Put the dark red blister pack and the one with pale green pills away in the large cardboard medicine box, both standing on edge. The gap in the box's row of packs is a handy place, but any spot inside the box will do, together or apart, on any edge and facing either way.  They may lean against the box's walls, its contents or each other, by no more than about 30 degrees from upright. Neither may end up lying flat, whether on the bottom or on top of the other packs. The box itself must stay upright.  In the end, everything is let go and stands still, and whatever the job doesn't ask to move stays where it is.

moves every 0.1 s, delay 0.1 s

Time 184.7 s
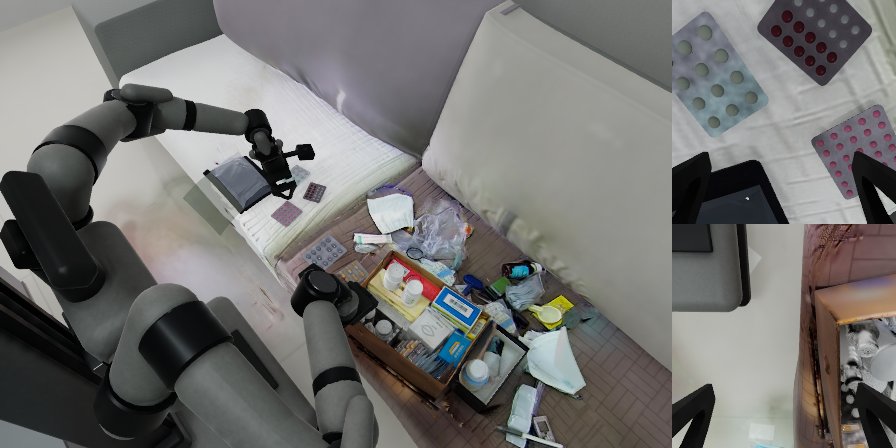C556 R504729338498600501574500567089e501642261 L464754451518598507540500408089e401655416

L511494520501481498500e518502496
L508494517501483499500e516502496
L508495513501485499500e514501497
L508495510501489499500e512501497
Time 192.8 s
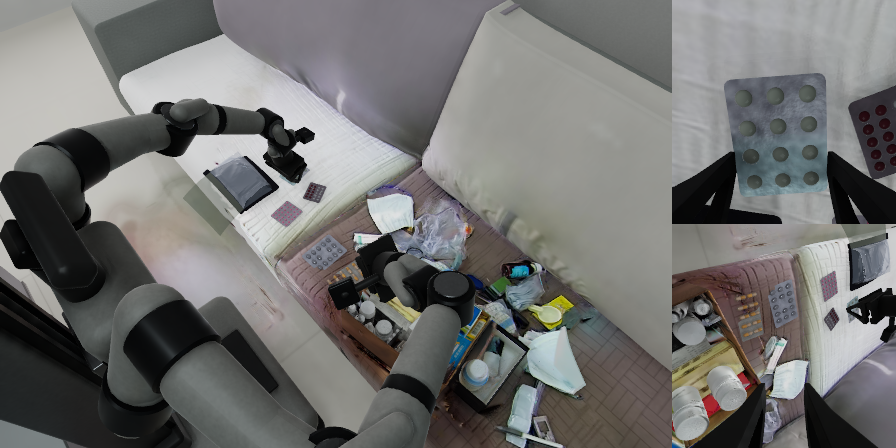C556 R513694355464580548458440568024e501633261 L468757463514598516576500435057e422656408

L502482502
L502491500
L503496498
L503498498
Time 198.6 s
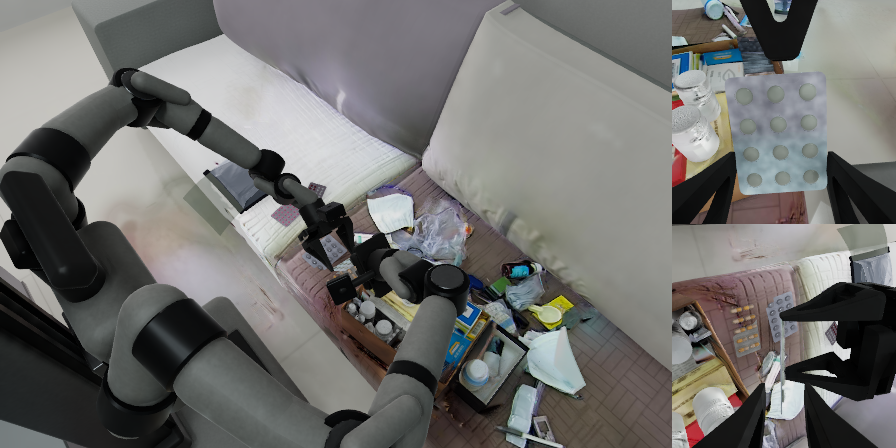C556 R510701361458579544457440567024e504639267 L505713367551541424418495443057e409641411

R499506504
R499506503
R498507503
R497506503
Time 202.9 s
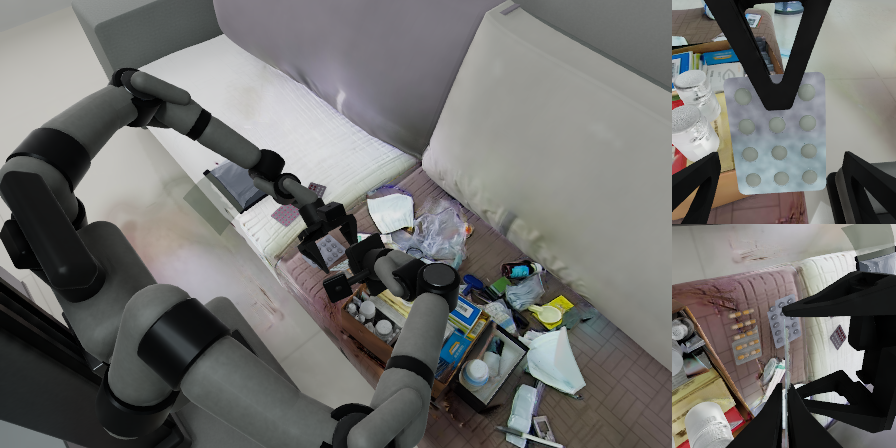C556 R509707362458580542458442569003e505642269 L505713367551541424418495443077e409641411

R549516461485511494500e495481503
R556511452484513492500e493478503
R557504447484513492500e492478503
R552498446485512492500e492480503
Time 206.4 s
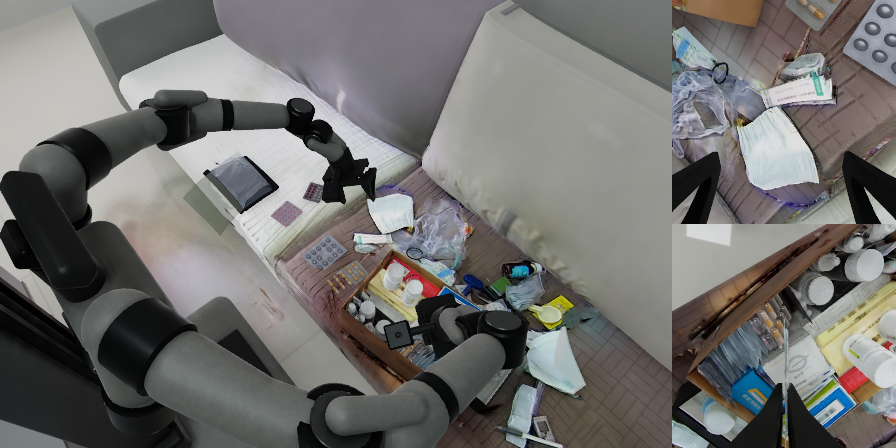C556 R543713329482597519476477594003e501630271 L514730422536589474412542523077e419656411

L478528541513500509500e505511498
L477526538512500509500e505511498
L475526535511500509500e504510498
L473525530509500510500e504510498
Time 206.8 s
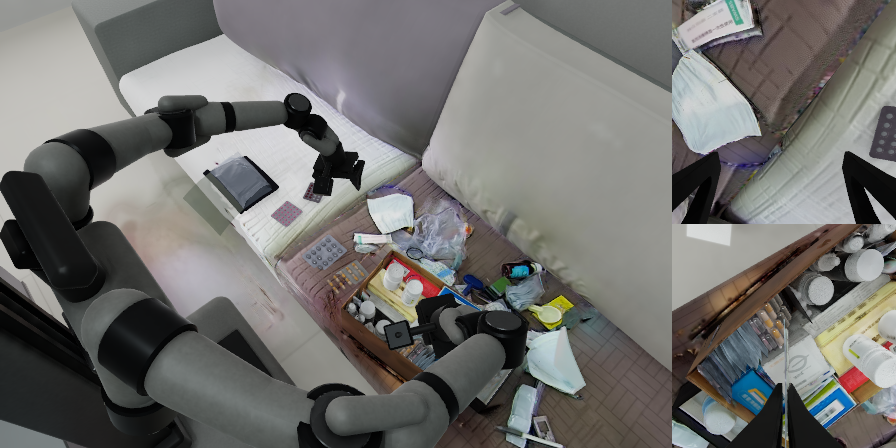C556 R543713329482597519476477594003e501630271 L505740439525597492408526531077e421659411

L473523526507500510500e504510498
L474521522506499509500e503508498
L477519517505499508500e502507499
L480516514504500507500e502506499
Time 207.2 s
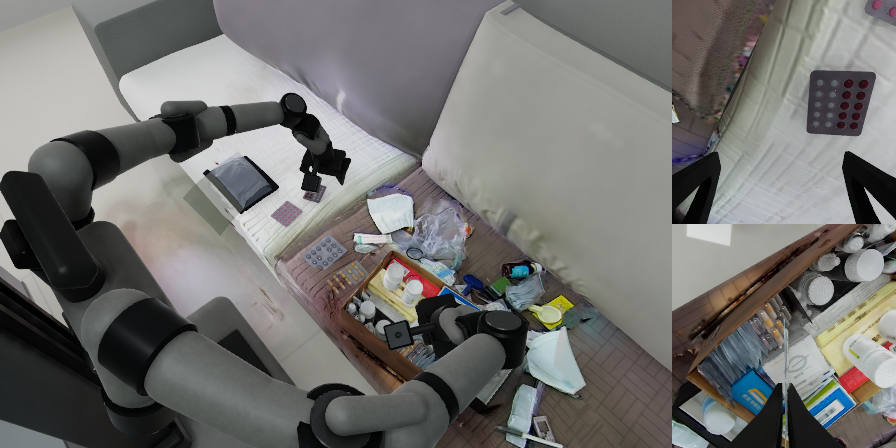C556 R543713329482597519476477594003e501630271 L494748451511599504406510532077e422662410

L483513510503500506500e502506499
L487510506502500505500e502504499
L493506503e501502499
L497504500e501502499
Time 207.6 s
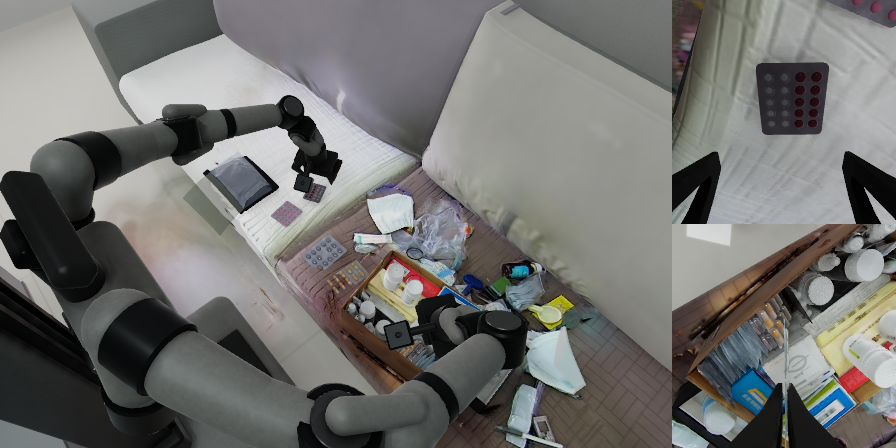C556 R543713329482597519476477594003e501630271 L487752455504600509406500533077e422664410

L500503498
L501502498
L501502498
L501502498
L500502499
L500502499
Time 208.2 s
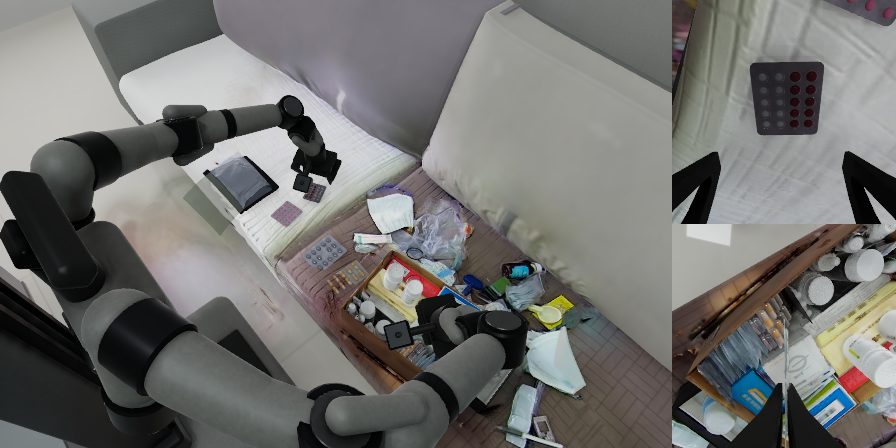C556 R543713329482597519476477594003e501630271 L487752456503600509406500533077e423664410

L500502498
L500502498
L501502498
L500502499
L500502499
hold
L501502499
R499501500 L500502498
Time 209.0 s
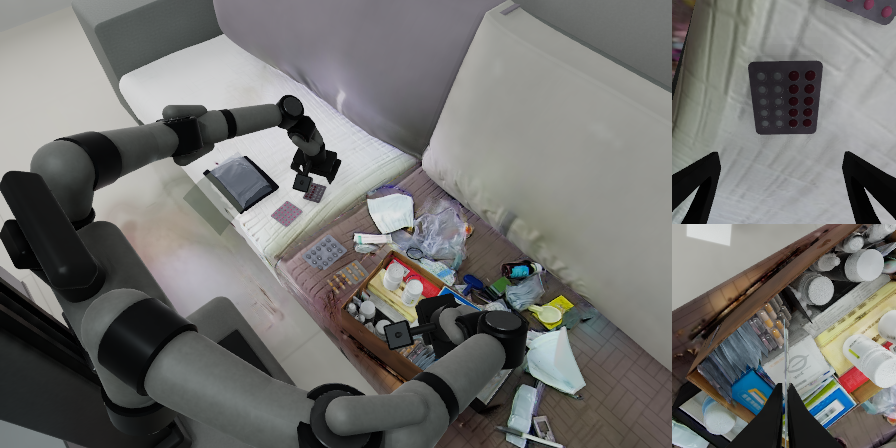C556 R543713329482597519476477594003e501630271 L487752456503600509406500533077e423664410

R498503501 L500502498
R497506502500499500500
R494509503500498500500 L502499500
R494512503 L501500500
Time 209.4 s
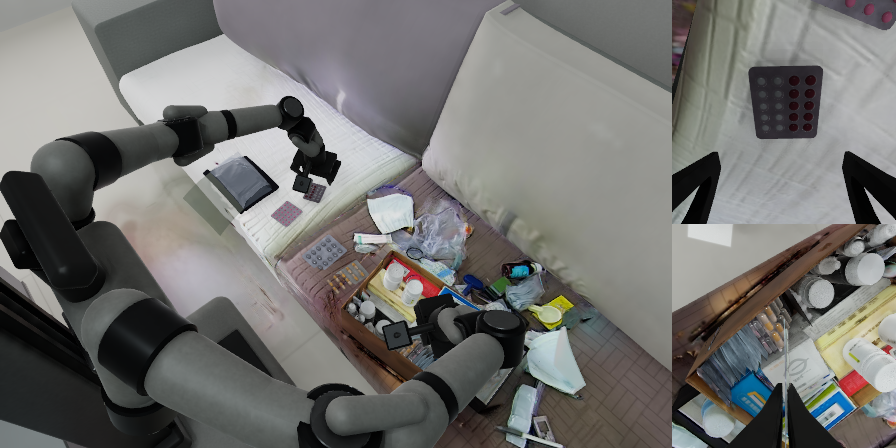C556 R542714329482597518475478594003e501630271 L487753455503600508406500533077e423664410

R494514503500498500500
R496514501
R497514502
R498514504
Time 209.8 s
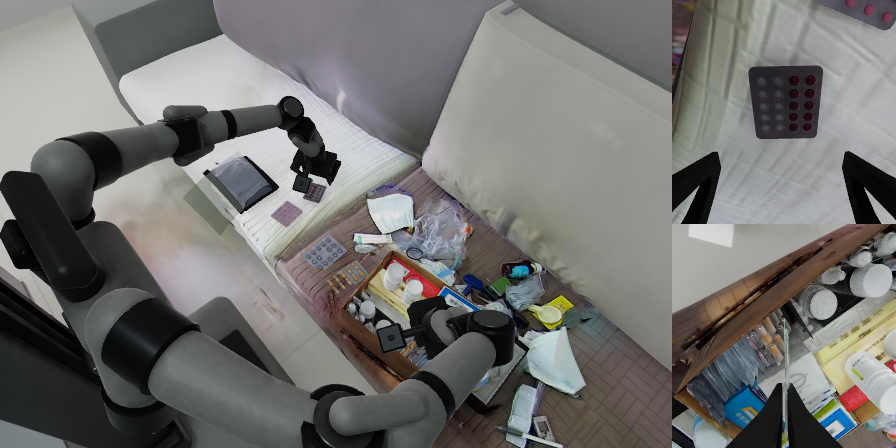C556 R540719330481597517473478594003e502632271 L487753455503600508406500533077e423664410

R498515503
R497515502501498499500
R498515502501495498500
R498515502502492498500
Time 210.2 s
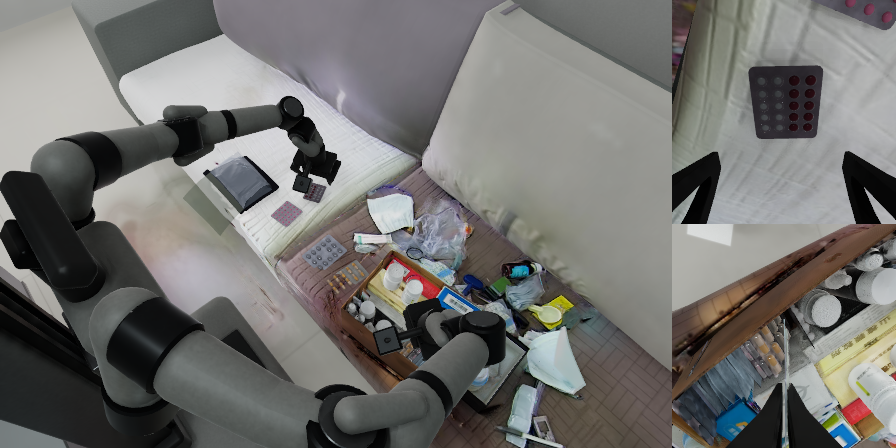C556 R539724331481597518471477593003e503634271 L487753455503600508406500533077e423664410

R497515502502490498500
R495515503502488499500
R496515503502487498500
R496516503503486498500
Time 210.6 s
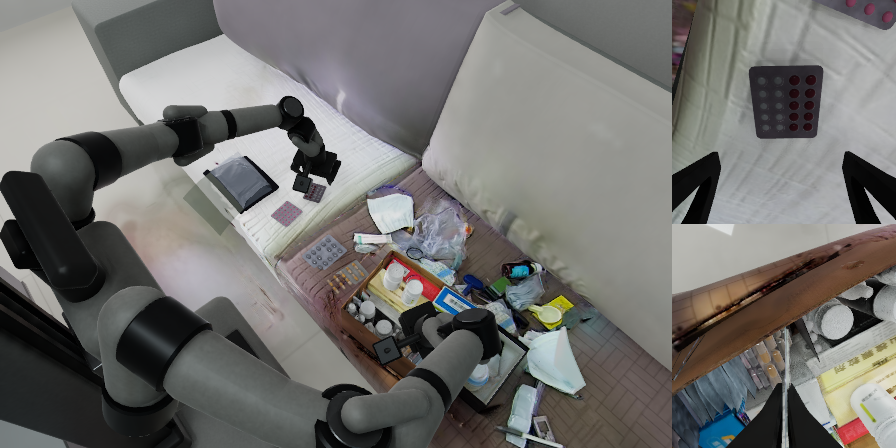C556 R539730332482597517455476586003e505638273 L487753455503600508406500533077e423664410

R495516502504486499500
R495516502504486499500
R495517501503487499500
R495517501503488500500
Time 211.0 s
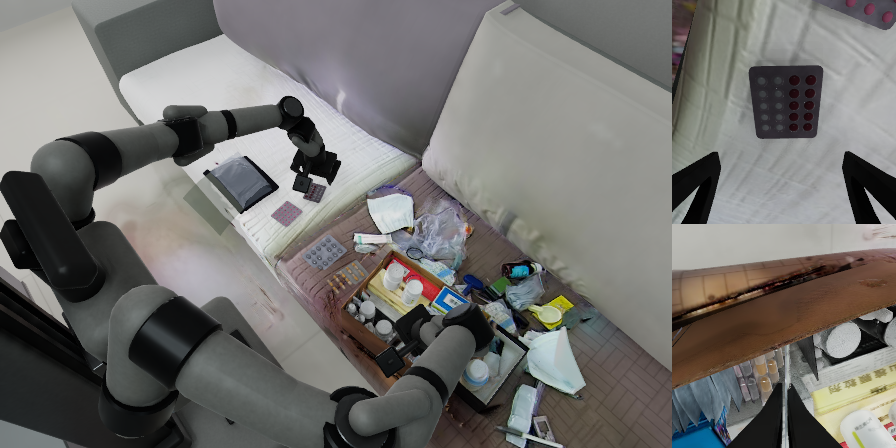C556 R538734333482596519440474576003e506642273 L487753455503600508406500533077e423664410

R494518501503489501500
R494517500502493501500
R495516500501497501500
R497510500
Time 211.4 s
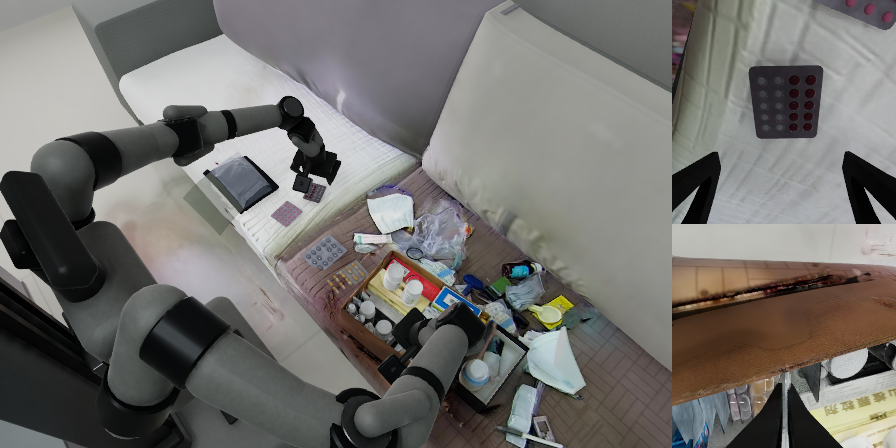C556 R537739334480596521432471567003e507647274 L487753455503600508406500533077e423664410

R497510500
R498510500501499501500
R497511500
R498510499
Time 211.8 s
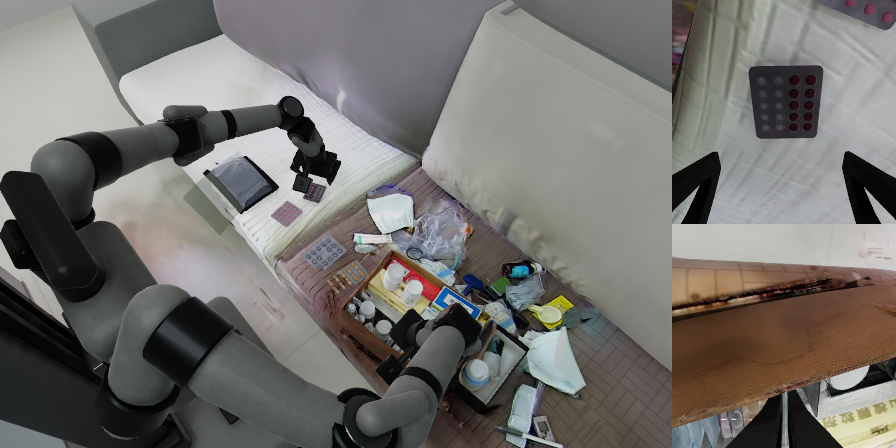C556 R536742334478595522431469566003e507649274 L487753455503600508406500533077e423664410

R498509499
R499509499e501510497
R499507499e500509496
R497508497
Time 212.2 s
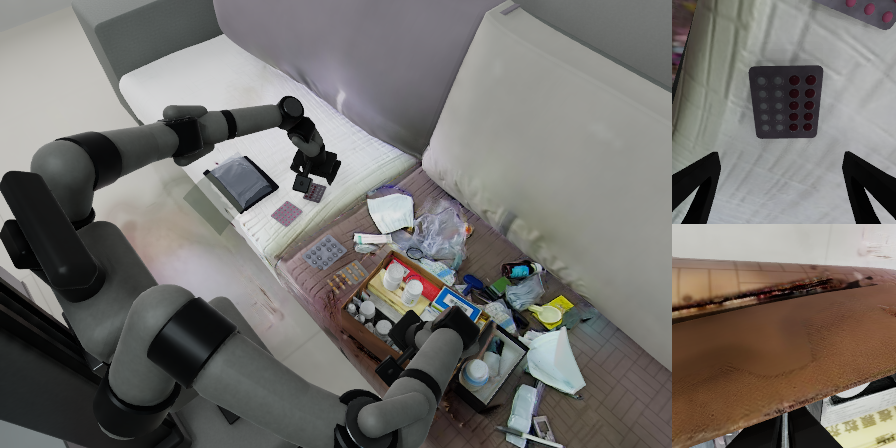C556 R536744335478595523431468565003e508651275 L487753455503600508406500533077e423664410

R499505497
R499505497
R499504497
R499504497
R499504497
R499504497
R499504497
R499504497
R499504497
R499504497
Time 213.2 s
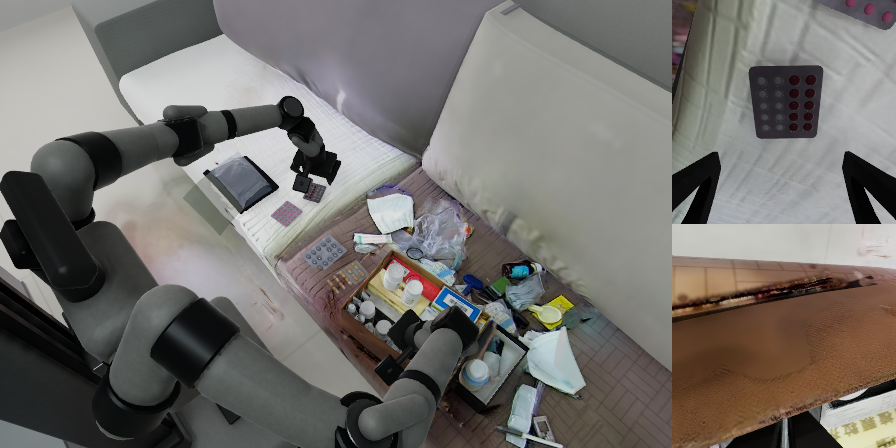C556 R536745336478595523431468565003e508652274 L487753455503600508406500533077e423664410

R499503497
R499503497
R499503497
R499503497
R499503497499501500514 L499502500
R499503497499501500510 L499504499
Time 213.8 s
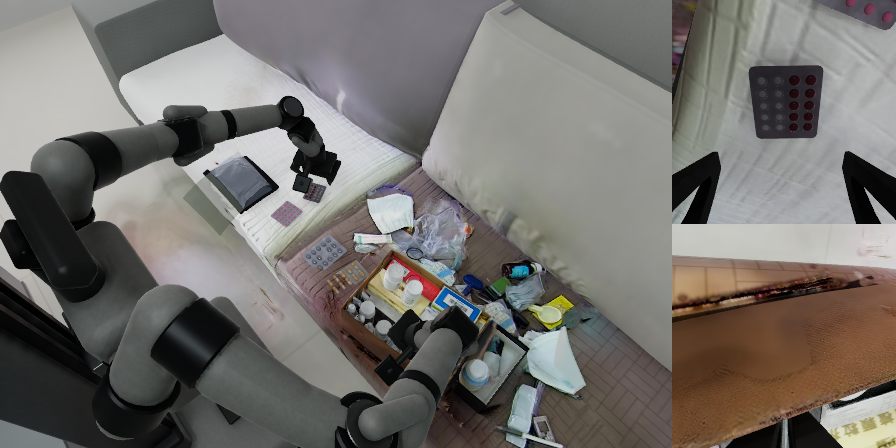C556 R536745336478595523431468565004e508652274 L487753455503600508406500533077e423664410

R499503496499500500506 L498509499
R500504495 L497513500500499500500
R500501494 L498515499
R501498494 L499515498
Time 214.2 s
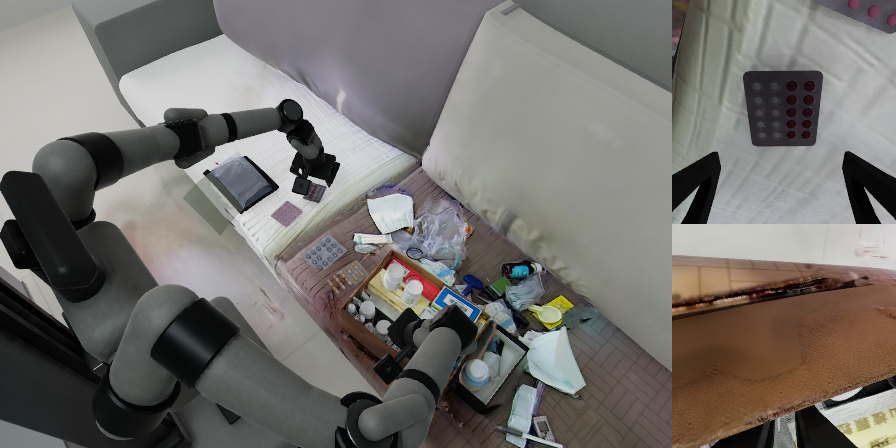C556 R535744336477595523431468564012e508652274 L486756455503600508405500532077e423666410

R504488492 L500514497
R506478490 L500513496
R509467487 L500510496
R512460490 L500507497
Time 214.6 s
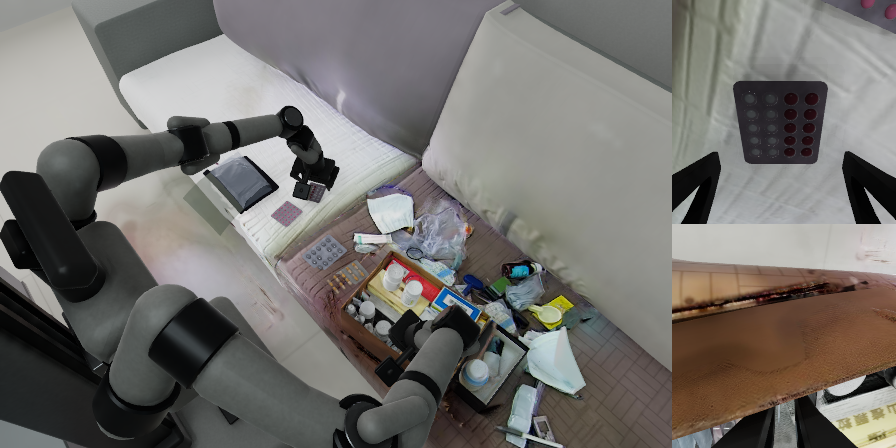C556 R536741333477595521431469565012e507650273 L486761456503600509405500532077e424670408

R510464497 L501504498
R502463505503502501512 L501504498
R496460509504503503512e496484492 L500505497
R499465509504502501507e496487494 L500504498
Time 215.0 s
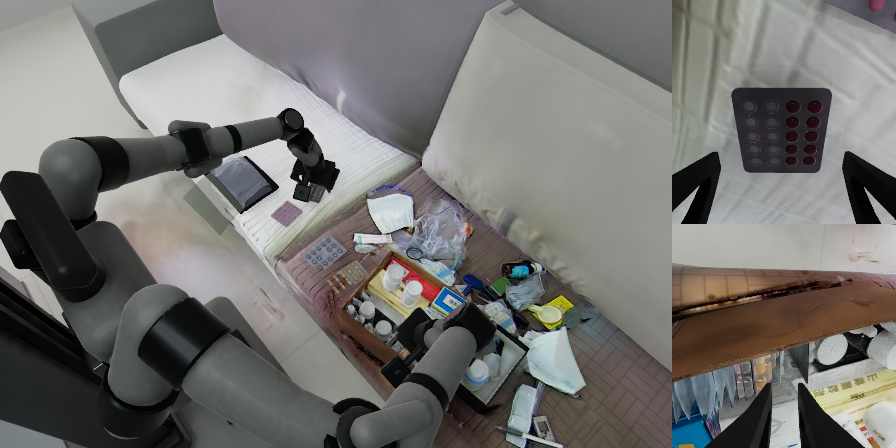C556 R536729331475594522433467566019e506644270 L486762455503600508405500532077e425671408

R495470511504503501500 L500503499
R485470516505504504500 L501502498
R484470519505504504500 L501503497
R487468519506504502500 L502503498
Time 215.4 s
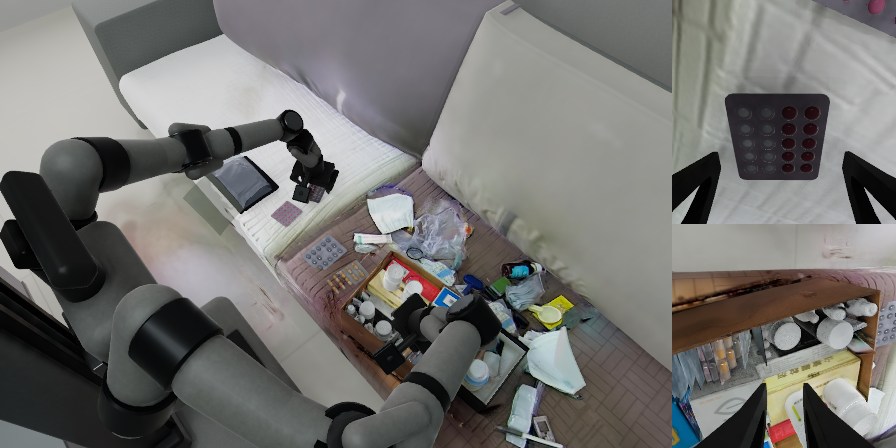C556 R532719335471592528438460568022e504638268 L485763456503600508405500531077e425672408

R485468519506505503500 L502504498
R485469519506504503500 L501505497
R487469520506504502500 L501505497
R485468521506505503500 L500506497
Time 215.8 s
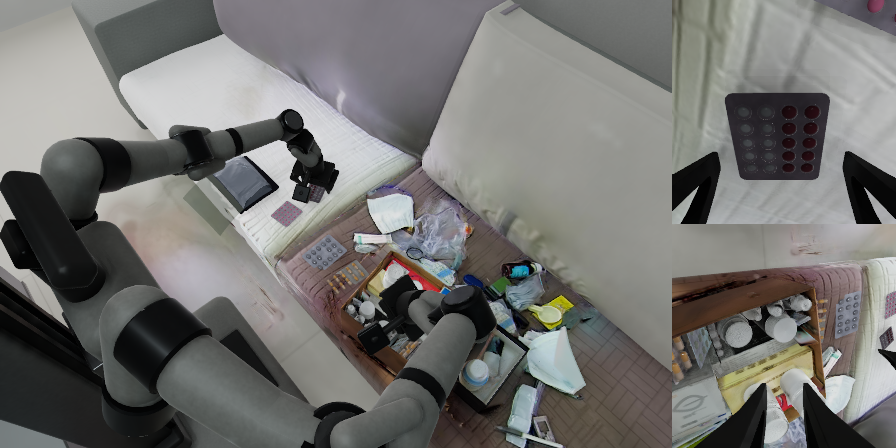C556 R524710342467588535445452568022e502633267 L486763456503600508405500532078e425673407

R485470519505505503500 L501506497
R488472516505504502500 L500506497
R491475514504503501500 L500506497
R492479512504503501500 L500505498
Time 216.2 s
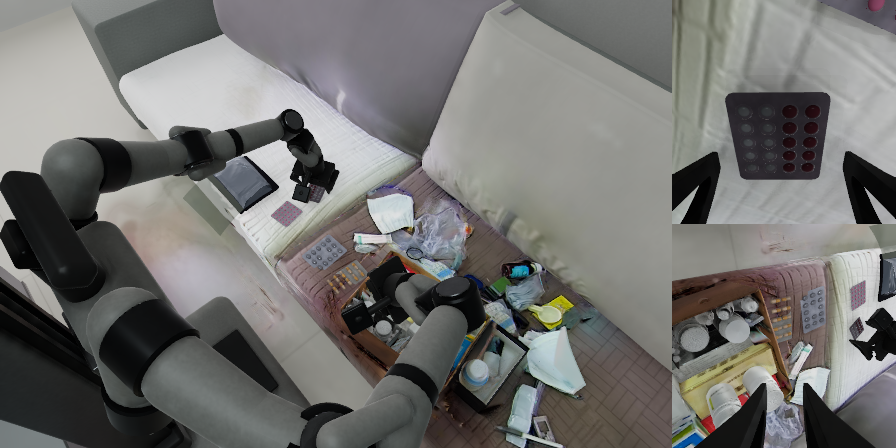C556 R518701347464584542452445568022e499628265 L486763456503600508405500533078e425673407

R494482511504503501500 L500505498
R495485509503502501500 L500505498
R498487507 L500505497
R498488507502501500500 L500506497500499500495
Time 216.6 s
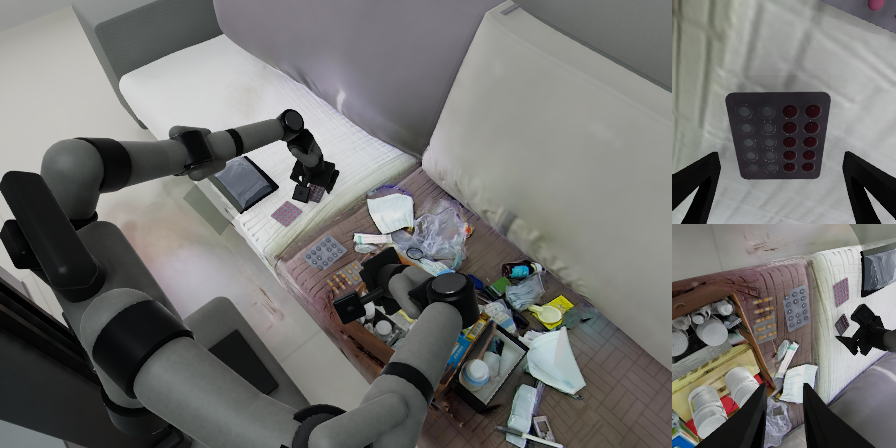C556 R515696350463581545455442568022e498626265 L486763456503600508405500533078e425673407

R498489506 L500505499501499500495
R497490506502501500500 L500505498500499500490
R498490506 L498505498500500501490
R498490506502502500500 L498505497500500501492
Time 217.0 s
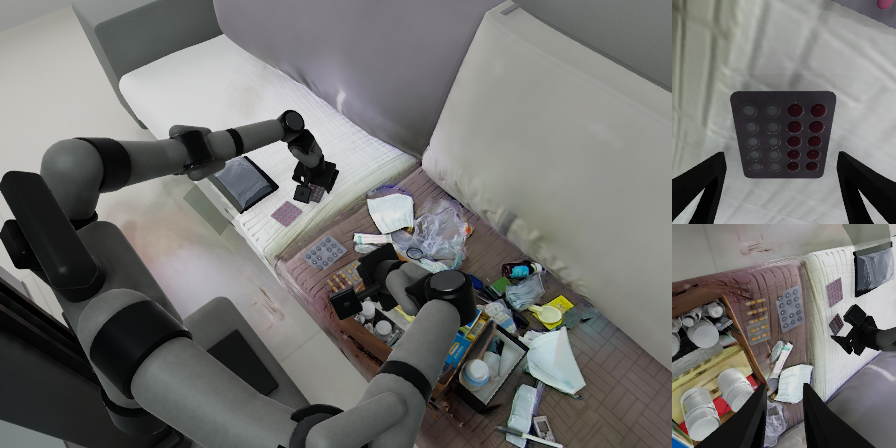C556 R513694352462580546456441568022e497626264 L486763456503600509405500532064e425673407

R499490505 L500504496
R500491504 L499504497
R501492503 L498504498
R501493503 L498504498
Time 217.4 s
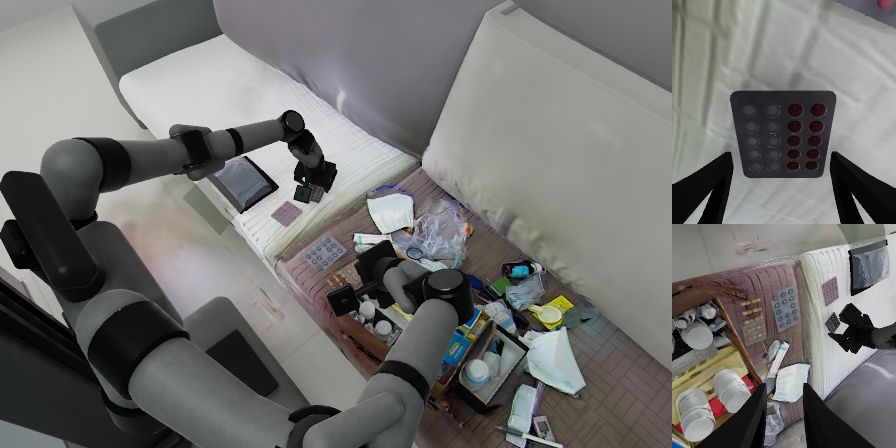C556 R512693352462580547458440568022e497625264 L486763456503600509405500532061e425673407

R501494503 L498504498
R502494503 L498504498
R502494503 L498504497
R502494503 L498505497
R501494503 L498504498
R501494503 L498504497
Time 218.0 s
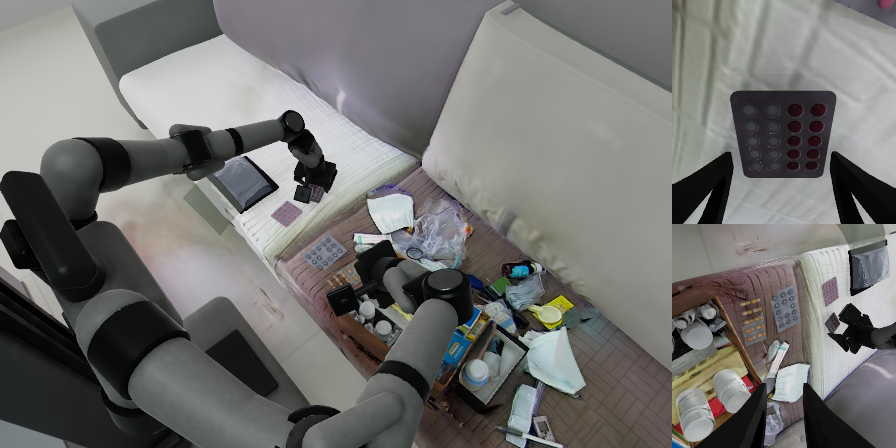C556 R512693352463580547458440568022e497625264 L486763456503600509405500532061e425673407

R501495503 L498505497
R501496502 L498504497
R501496502 L499504497
R501496502 L498504498
